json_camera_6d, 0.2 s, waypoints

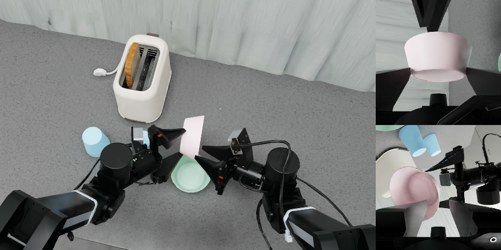R 36 68 806, -89 -34 31, -45 49 -74, 39. L -18 46 838, 78 -41 48, -7 70 71, 82. Camera 991, 2 -41 -91
{"right": {"position": [0.036, 0.068, 0.806], "rotation": [-0.102, 0.800, 0.592, -0.451, 0.493, -0.744], "gripper": 0.039}, "left": {"position": [-0.018, 0.046, 0.838], "rotation": [0.624, 0.589, -0.514, -0.073, 0.699, 0.712], "gripper": 0.082}}

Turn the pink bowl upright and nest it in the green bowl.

{"right": {"position": [0.030, 0.066, 0.809], "rotation": [-0.104, 0.800, 0.591, -0.453, 0.491, -0.745], "gripper": 0.039}, "left": {"position": [-0.018, 0.046, 0.838], "rotation": [0.623, 0.589, -0.515, -0.073, 0.699, 0.712], "gripper": 0.071}}
